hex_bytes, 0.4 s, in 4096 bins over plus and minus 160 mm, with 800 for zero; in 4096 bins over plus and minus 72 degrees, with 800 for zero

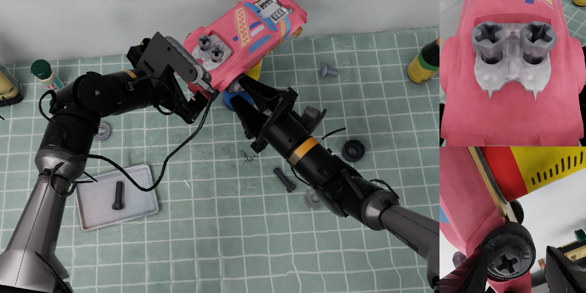R 39 731 339, -67 3 74, -28 91 -29, 41. L -46 707 359, 58 64 50, 66 0 -75, 93. Camera 953, 0 95 32, 100 0 0

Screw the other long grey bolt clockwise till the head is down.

7F28088008038008039538008008008008008002CC
